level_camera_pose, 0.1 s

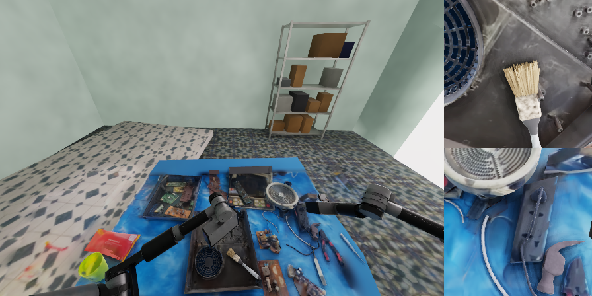R 437 615 460, 1 77 64, 100 1 -2, 82. L 14 735 360, 12 99 -1, 79 -9 61, 82. Base. Camera 820, 0 53 85, 100 0 0
R609654365501577564600501498082 L504684340512599499579491561082 B500500500

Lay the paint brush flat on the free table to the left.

L510685335506600498574497568082
